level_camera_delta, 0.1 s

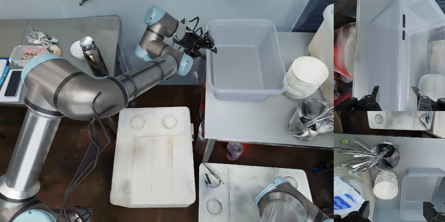R 474 510 349, 4 87 48, -100 1 5, 88. L 147 814 698, 74 67 -4, 67 -74 -3, 55. Camera 1728, -4 89 46, 100 5 0

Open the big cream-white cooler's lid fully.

L500500500500500500532
